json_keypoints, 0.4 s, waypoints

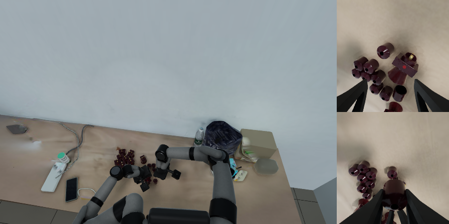R 315 75 176, 1 -1 -100, -95 32 -1, 28. L 325 175 105, 11 -36 -93, -43 82 -37, 59. Camera -123 33 1240, 67 2 -74, 4 -100 1
{"right": {"points": [313.6, 76.1, 296.2, 337.4, 67.5, 176.4, 292.1, 82.7, 175.9]}, "left": {"points": [311.7, 217.6, 216.7, 308.5, 207.3, 90.8, 342.4, 142.5, 119.9]}}

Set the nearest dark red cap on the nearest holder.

{"right": {"points": [312.6, 74.9, 295.1, 323.1, 70.7, 175.3, 304.2, 77.1, 175.0]}, "left": {"points": [297.6, 195.4, 221.5, 315.8, 217.4, 98.5, 329.4, 140.9, 112.1]}}
